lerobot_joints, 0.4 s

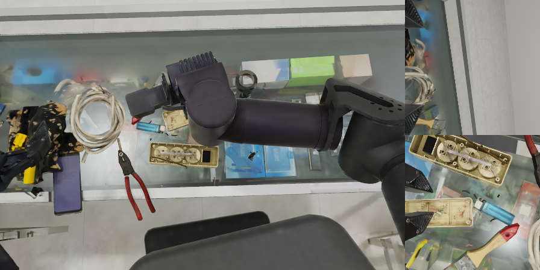R joints -52 -14 81 -95 38 66 87, 393 3 57, 0 0 -100, 98 18 0, 29. L joints 19 8 28 -154 -15 68 -55, 383 333 236, 80 -21 -56, -27 -96 -3, 103. Camera 155 13 867, 22 -3 -97, -14 -99 0
{"right_j1.pos": -52.5, "right_j2.pos": -14.1, "right_j3.pos": 81.2, "right_j4.pos": -94.5, "right_j5.pos": 37.7, "right_j6.pos": 66.3, "right_j7.pos": 87.2, "right_grip.pos": 28, "left_j1.pos": 18.7, "left_j2.pos": 8.3, "left_j3.pos": 28.0, "left_j4.pos": -153.6, "left_j5.pos": -15.3, "left_j6.pos": 68.4, "left_j7.pos": -55.3, "left_grip.pos": 100}

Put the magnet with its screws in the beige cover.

{"right_j1.pos": -54.8, "right_j2.pos": -26.8, "right_j3.pos": 86.3, "right_j4.pos": -110.4, "right_j5.pos": 34.0, "right_j6.pos": 61.2, "right_j7.pos": 85.5, "right_grip.pos": 29, "left_j1.pos": 18.7, "left_j2.pos": 8.3, "left_j3.pos": 28.0, "left_j4.pos": -153.6, "left_j5.pos": -15.3, "left_j6.pos": 68.4, "left_j7.pos": -55.3, "left_grip.pos": 100}
